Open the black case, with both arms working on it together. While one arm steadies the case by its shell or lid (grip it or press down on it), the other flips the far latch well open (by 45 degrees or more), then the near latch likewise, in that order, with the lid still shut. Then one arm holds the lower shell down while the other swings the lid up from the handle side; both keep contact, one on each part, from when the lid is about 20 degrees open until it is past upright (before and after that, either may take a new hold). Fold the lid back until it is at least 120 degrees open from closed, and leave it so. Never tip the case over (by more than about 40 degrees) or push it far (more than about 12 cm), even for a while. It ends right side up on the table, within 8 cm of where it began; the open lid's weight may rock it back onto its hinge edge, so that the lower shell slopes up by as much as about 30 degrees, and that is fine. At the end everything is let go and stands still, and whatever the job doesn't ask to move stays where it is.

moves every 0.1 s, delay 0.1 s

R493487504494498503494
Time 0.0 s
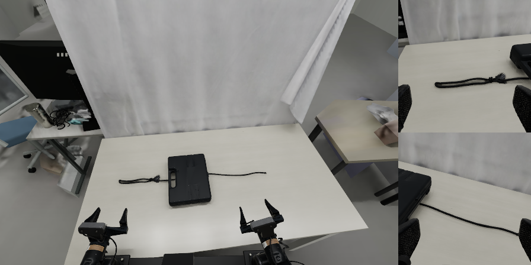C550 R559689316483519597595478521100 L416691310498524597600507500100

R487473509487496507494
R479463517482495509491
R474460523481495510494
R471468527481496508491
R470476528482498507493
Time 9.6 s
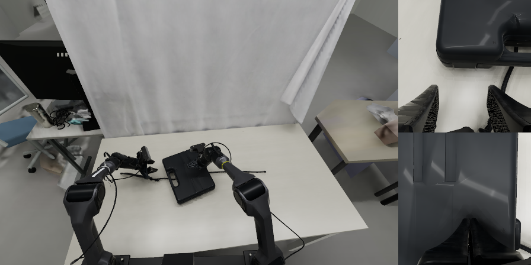C550 R501721378470592527589517542000 L444719377559574532544505410047

R506513494 L504496500500501497500
R507514491 L504496500500501497500
R507513491497500500500 L504496500500501497500
R507513491496500499500 L504496500
R507513492496500499500 L504497500
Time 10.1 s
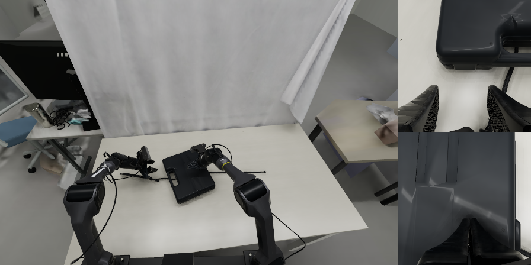C550 R501721378468590530589517542000 L444719377559574533543505410047

R506513492496500499500 L504497500
R506513492496500499500 L504497500
R507513492495500499500 L504496500
R507513492495500499500 L504496500
R506513492495500499500 L504497500
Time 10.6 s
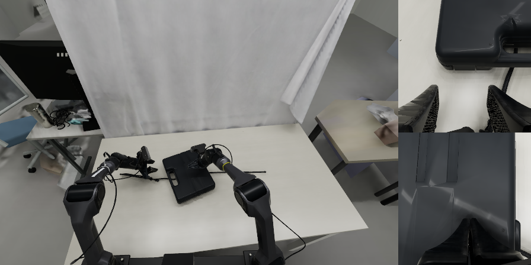C550 R501721378468590530589517543000 L445719377560573532543505410047

R507513492495501499500 L503497500
R506513492495501499500 L503497500
R507513492495501499500 L503498500
R506513492495501499500 L503498500
R506513492495501499500 L503497500
R507513492495501499500 L503497500
R507513492495501499500 L503498500
R506513492495501499500 L503498500
R506513491495501499500 L503498500
R507513492495501499500 L503498500
R507512492495501499500 L506512502
R507510492495501499500 L509525504499500497500
R507511492495501499500 L515535507500500497500
R506511492496501499500 L520537510500500497500
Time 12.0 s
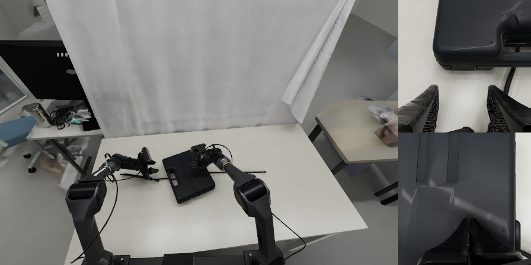C550 R501721378468590530589517543000 L446723377561572532543503410047

R506510492496501499500 L521525509
R506511492496501499500 L519513508
R506511492495501499500 L515502508
R506511492495501499500 L513499508
R506511492495501499500 L510498506
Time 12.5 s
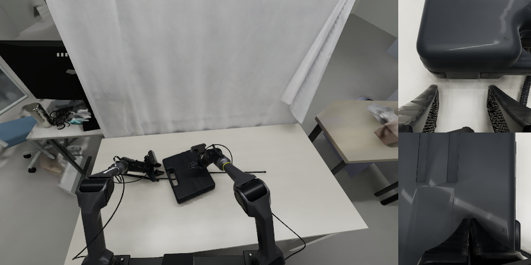C550 R501721378468590530589517543000 L452732380563571531543502410047

R506511492496500499500 L507499504
R506510493496500499500 L504499502500499499460
R506510493496501499500 L503499502500498499460
R506510493496501499500 L503499502500498499468
R506510493496501499500 L503499502500498499470
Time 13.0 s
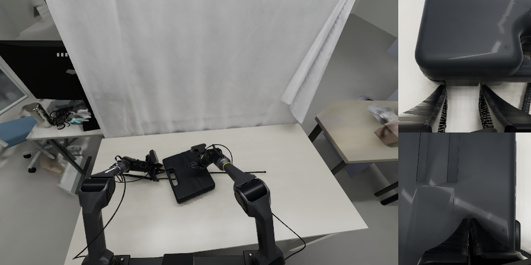C550 R501721378468590530589517543000 L453732380563571531542503409031

R506510493496500499500 L503499502500499499470
R506510493496500499500 L503499502500499499470
R506510493496501499500 L501498501497498506490
R506510493496501499500 L499498500494498513490
R506510493496501499500 L498497500491497519490
R506510493496500499500 L497496499490497522490
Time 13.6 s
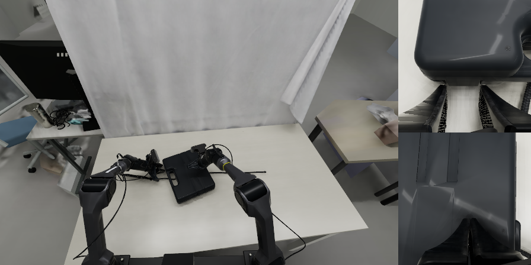C550 R501721378468590530589518543000 L453732380557577528541503409031

R506510493496500499500 L497496499490496523490
R506510493496501499500 L496496499490496523490
R506510493496501499500 L496496499490496523490
R506510493496501499500 L495496498489495522490
R506510493496500498500 L495496499490495522490
